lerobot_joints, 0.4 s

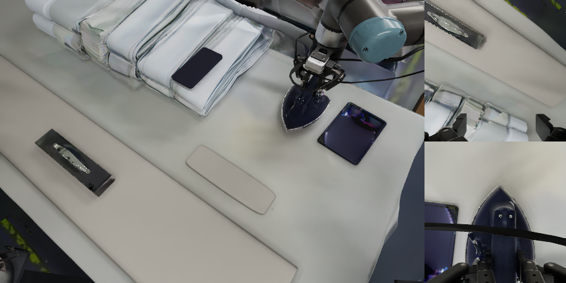R joints 101 -69 99 -120 -90 43, 556 -279 112, 1 1 -100, 53 85 1, 32. L joints 72 -126 112 -104 -81 -15, 380 582 430, 49 1 -87, -1 100 1, 88. Camera 20 -53 686, 51 7 -85, 7 -100 -4
{"right_j1.pos": 100.6, "right_j2.pos": -69.3, "right_j3.pos": 98.9, "right_j4.pos": -119.8, "right_j5.pos": -89.9, "right_j6.pos": 43.0, "right_grip.pos": 37, "left_j1.pos": 72.2, "left_j2.pos": -125.8, "left_j3.pos": 111.7, "left_j4.pos": -104.0, "left_j5.pos": -81.1, "left_j6.pos": -15.4, "left_grip.pos": 100}

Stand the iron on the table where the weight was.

{"right_j1.pos": 100.6, "right_j2.pos": -68.3, "right_j3.pos": 99.8, "right_j4.pos": -121.5, "right_j5.pos": -89.9, "right_j6.pos": 43.0, "right_grip.pos": 0, "left_j1.pos": 72.2, "left_j2.pos": -125.8, "left_j3.pos": 111.7, "left_j4.pos": -104.0, "left_j5.pos": -81.1, "left_j6.pos": -15.4, "left_grip.pos": 100}
